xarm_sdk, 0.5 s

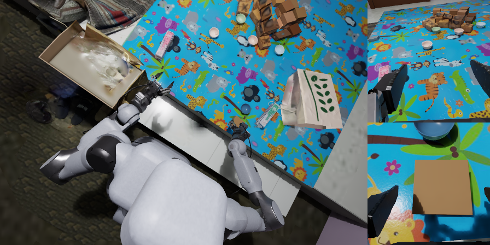R 490 -296 77, 61 -5 -79, -8 -100 0, 99. L 407 247 352, 93 -12 -34, -13 -99 -2, 72. Camera 125 89 1253, 14 -5 -99, 54 -84 11
right.set_servo_cartesian([490.4, -295.9, 77.1, 179.9, -37.9, -4.7])
right.set_gripper_position(841)
left.set_servo_cartesian([406.7, 247.1, 352.4, -177.3, -70.3, -9.9])
left.set_gripper_position(606)

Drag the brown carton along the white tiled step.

right.set_servo_cartesian([488.4, -281.3, 152.7, 179.8, -39.1, 0.2])
right.set_gripper_position(723)
left.set_servo_cartesian([386.5, 287.9, 357.0, -178.8, -65.7, -6.8])
left.set_gripper_position(478)
